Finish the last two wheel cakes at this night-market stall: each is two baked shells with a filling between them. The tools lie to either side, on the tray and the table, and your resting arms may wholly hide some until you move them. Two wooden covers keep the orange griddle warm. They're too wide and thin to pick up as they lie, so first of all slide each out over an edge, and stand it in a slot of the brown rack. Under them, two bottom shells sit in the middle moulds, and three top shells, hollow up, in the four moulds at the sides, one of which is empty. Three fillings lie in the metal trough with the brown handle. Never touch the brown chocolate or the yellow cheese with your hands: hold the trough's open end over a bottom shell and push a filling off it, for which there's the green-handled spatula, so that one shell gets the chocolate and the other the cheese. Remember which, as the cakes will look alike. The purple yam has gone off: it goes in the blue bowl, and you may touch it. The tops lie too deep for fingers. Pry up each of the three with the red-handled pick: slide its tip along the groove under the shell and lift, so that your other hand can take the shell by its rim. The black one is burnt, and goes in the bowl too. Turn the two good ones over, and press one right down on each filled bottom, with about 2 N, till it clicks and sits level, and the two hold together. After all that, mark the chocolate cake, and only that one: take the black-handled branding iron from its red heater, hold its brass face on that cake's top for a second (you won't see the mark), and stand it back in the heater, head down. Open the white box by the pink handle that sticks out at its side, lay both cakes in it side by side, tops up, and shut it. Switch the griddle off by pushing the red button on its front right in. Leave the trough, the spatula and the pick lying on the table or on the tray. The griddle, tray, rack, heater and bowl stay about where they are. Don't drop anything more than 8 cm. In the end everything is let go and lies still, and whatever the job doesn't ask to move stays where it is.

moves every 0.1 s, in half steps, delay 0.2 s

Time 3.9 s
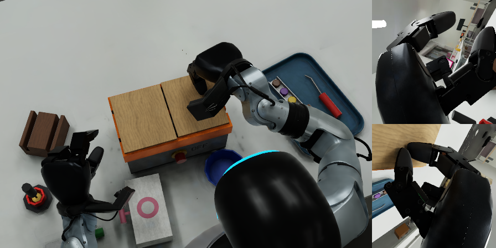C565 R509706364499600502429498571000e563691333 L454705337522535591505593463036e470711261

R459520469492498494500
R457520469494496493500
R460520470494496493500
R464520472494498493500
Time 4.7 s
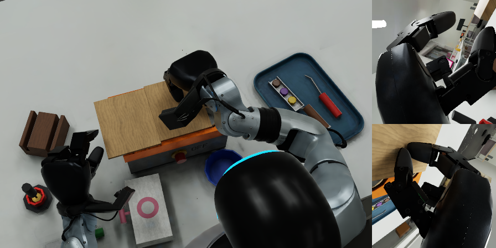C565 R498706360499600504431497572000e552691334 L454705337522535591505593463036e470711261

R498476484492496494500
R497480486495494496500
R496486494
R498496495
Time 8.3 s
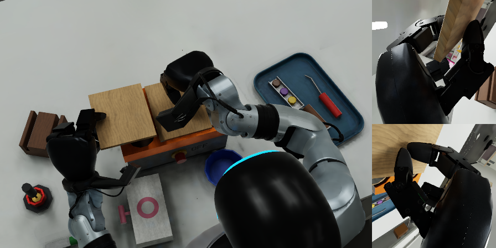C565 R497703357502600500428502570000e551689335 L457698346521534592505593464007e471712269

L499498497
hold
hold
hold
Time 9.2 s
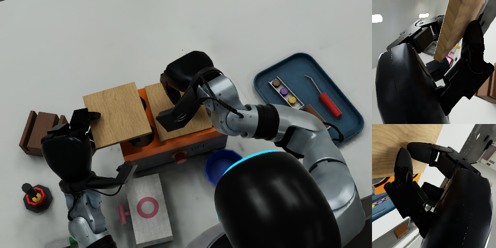C565 R497703357502600500428502570000e551689335 L454698345518537591514591460007e472712268

R531500528 L437504495459462443497
R527500524 L441506497460462442497
R511500509 L443512496459462443497
L447518497457460443497
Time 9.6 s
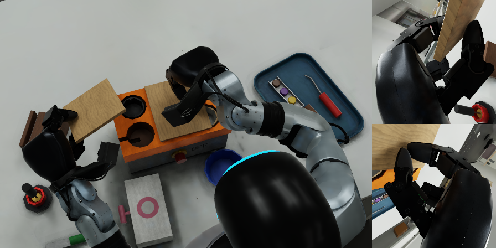C565 R500703360502600500429501570000e553689335 L444698345515552584552569449007e475713272

L449524498456460445497
R502504501 L451530497454458444497
R502504501 L455538498452460443497
L459540500454460444497
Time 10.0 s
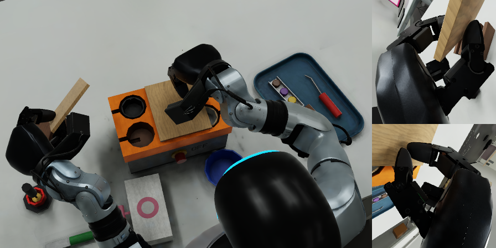C565 R501703361502600500428501570000e554689335 L435699345518565574581533452007e472708283

L461540501454460444497
L470536500461466453497
L476532496467472464497
L486520496479484483497
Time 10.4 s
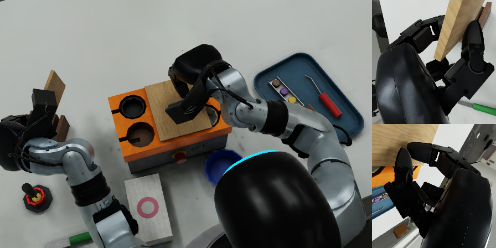C565 R501703361502600500428501570000e555689335 L428704346528573562594491468007e465698293

L493508497486492496497
L494498498494498504497
L496492500497500507497
L496488500497500507497
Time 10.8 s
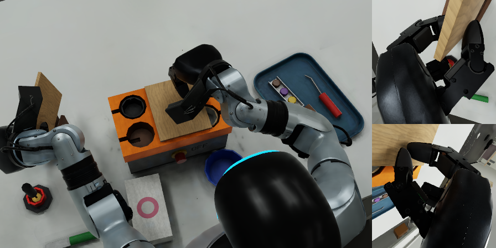C565 R501703361502600500429501570000e555689335 L426709345533575557594474479007e463692297

L495490502497500507497
L497490503
L497496501
hold
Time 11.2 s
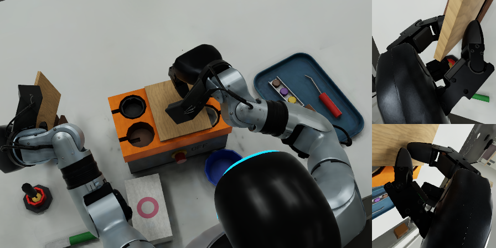C565 R501703361502600500429501570000e555689335 L426708345532576556595476479007e463692297

hold
hold
hold
L501502498
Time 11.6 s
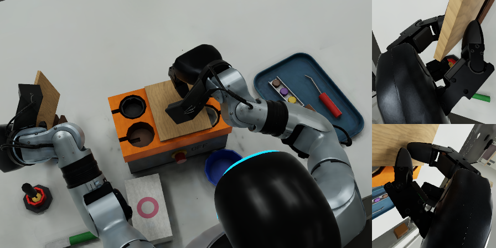C565 R501703361502600500428501570000e555689335 L426707345531577556595477479007e463692298

L503506499
L503516499
L503526497501500498497
L504530502497500497497
L504528506494500498497
L504528506492500499497
L507526505490500498497
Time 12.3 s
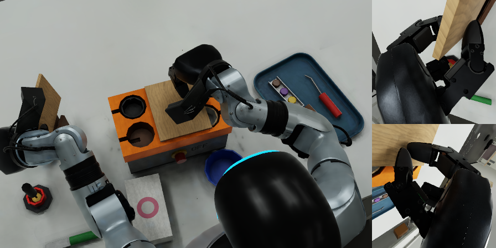C565 R501703361502600500428501570000e555689335 L426710345530578555595478480007e465693298

L505518509487500499497
L506518511487502499497
L506520511485502500497
L508520508487502499497
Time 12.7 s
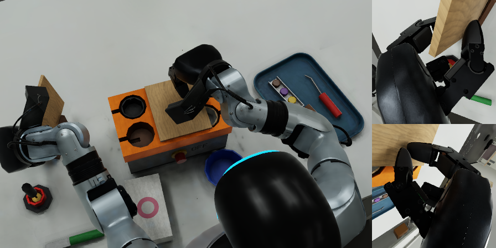C565 R501703361502600500428501570000e555689335 L426714346529582549596477482007e466691299

L507512505493500497497
L506508502
L505504504
L505502504
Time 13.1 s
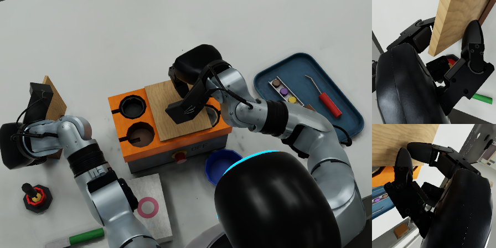C565 R501703361502600500428501570000e555689335 L426716347528586543596477484007e466689301

L505502504
L506502502
L506502502
L506502502
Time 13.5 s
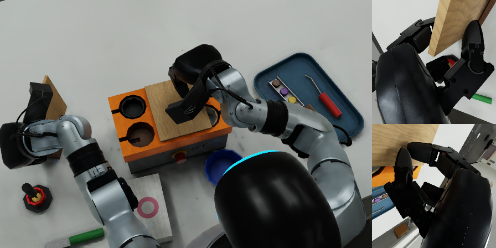C565 R501703361502600500428501570000e555689335 L426716347528586543596477484007e466688302

L504502502
L504502502
hold
R503510499 L502500501500500500526
R506520500 L502502501500500500526
R504526500 L496488494500500500519
R500522500 L484472482499498502514
R501518498 L466460466498498504510
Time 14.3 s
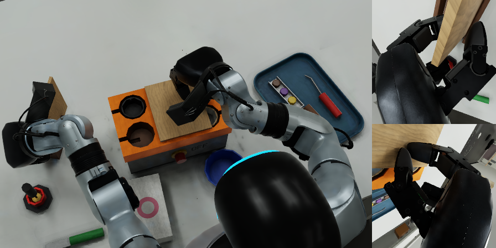C565 R501706361501600499429501570000e555691334 L428717348531584544595474483015e466688301

R503518497498500495500 L450454453498498506508
R504518495496500494500 L457462458498498506507
R499518493496500494500 L462480451498500504506
R494516489496500494500 L458496439498500504505
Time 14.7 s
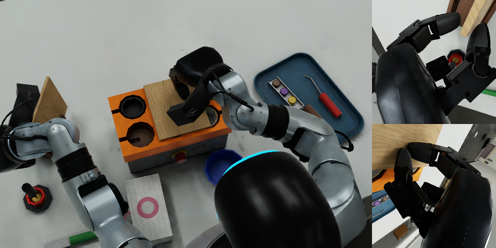C565 R501706362499600502429498570000e555691334 L422710342531584544595474483021e461688298

R492516488496500494500 L454498433498498504505
R480518481494500493500 L473494460500500504505
R470518474493500495500 L487494484501500503505
R463518469493498495500 L492496492501498503505
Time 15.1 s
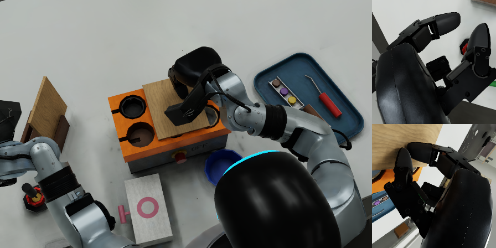C565 R500706362500600503430498571000e554691334 L416709333530585543595475483022e456690292

R463516469496498494500 L491498492499496502505
R461516468494498493500 L491498492499496502505
R461516468496498494500 L491500492500496500505
R462516471496500494500 L492500492500496500505
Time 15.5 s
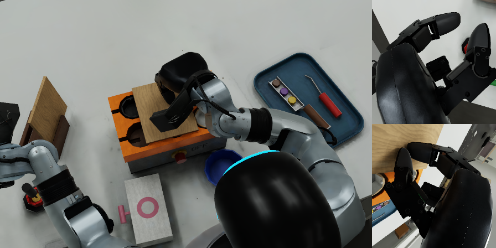C565 R493706358499600502430498571000e548691334 L416709333530585543595476482022e456690291

R462516471496500494500 L494500493499498502505
R460516470496498494500 L495500496499500502505
R462516471496498494500 L497500497499500502505
R463518469497498492500 L498498499499500502505
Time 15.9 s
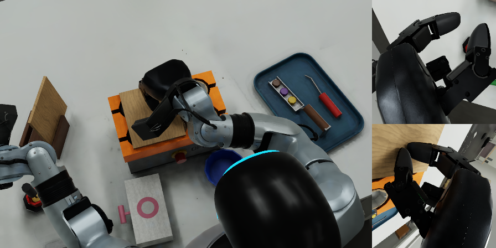C565 R485706354499600502430498571000e540690332 L415709332530585544595475483022e456690290

R462516471497500492500 L500498500500500500505
R462518471497500492500 L500498500500500500505
R463518469496498494500 L500500500500500500505
R464516472496498494500 L502500501500500500505
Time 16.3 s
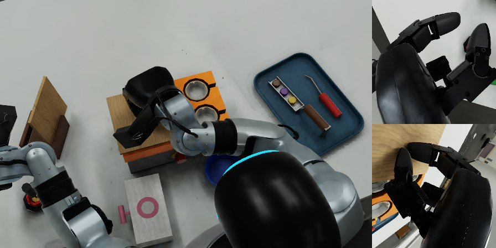C565 R477706350499600502430498571000e533689330 L415709331529585544596476483022e456690290

R468516473496498494500 L500500500500500500505
R477516477496498494500 L501500503500500500505
R489516485496498494500 L500500500500500500505
R498514488496498494500 L500500500500500500505
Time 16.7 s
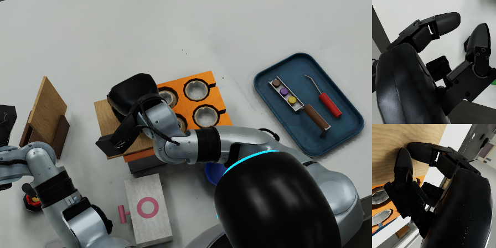C565 R471706347499600503430497571000e526687326 L415708331529585543596476483022e456690290

R501506487494498493500 L502500501500500500505
R501500487495498496500 L500500500500500500505
R500494489495498496500 L500500500500500500505
R499490491 L499500502500500500505
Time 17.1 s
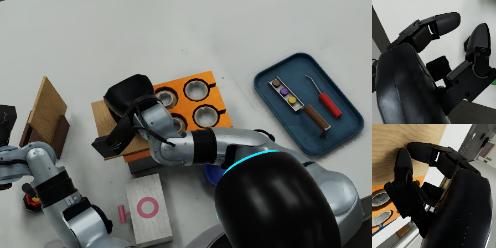C565 R470706347500600503430498572000e525687325 L415709331529585543596476483022e456690290

R499486493 L499500502500500500505
R497482497 L500500500500500500505
R497482497 L502500501500500500505
R497488497 L502500501500500500505
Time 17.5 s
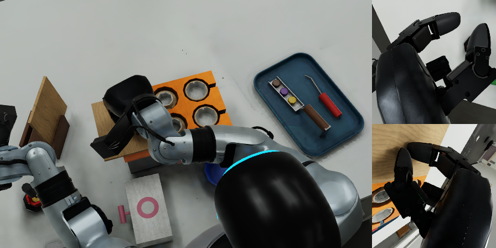C565 R470705345502600499430502571000e525686326 L415709331529585543596476483022e456690290

R498492495 L502500501500500500505
R499494497 L500500500500500500505
R499494497 L500500500500500500505
R498496499 L500500500500500500505
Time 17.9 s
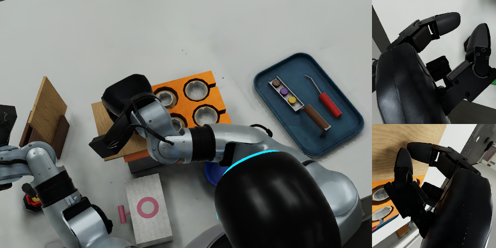C565 R470703345502600499429503571000e524685326 L415709331529585543596476483022e456690290

R498496499 L500500500500500500505
L500500500500500500505
L500500500500500500505
L500500500500500500505
L500500500500500500505
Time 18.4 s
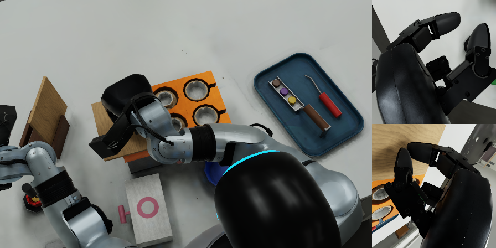C565 R469703344502600499429502570000e524684326 L415709331529585543596476483022e456690290

L500500500500500500505
R516490503 L510498502508508508506
R534480506 L520498504515514517506
R565466510 L535494508527528533507
R587458509 L547488511535536545506
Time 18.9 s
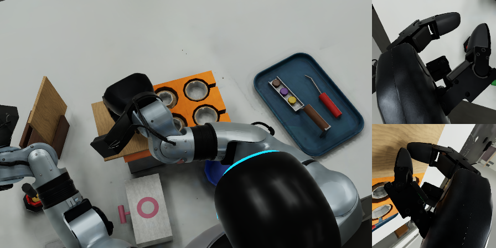C565 R471702345503600500429502571000e526684328 L416709331528585544596479481022e457692289

R603462509 L555480514544542551507
R606472506 L553474514547544554507
R609478505 L553474514547544554507
R609476509 L555474514547544554506
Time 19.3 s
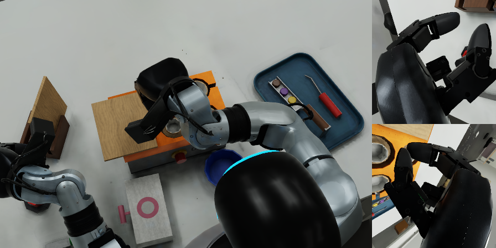C565 R488696349504600501430502571000e540682335 L424710333518582555591508459024e464705280

R607478508497496503500 L556474517547546554506
R609480509497496503500e614490487 L558478516545546552506
R586480508498496504500e594488483 L561480515545546552506
R562484502496494505500 L564488514544546549506
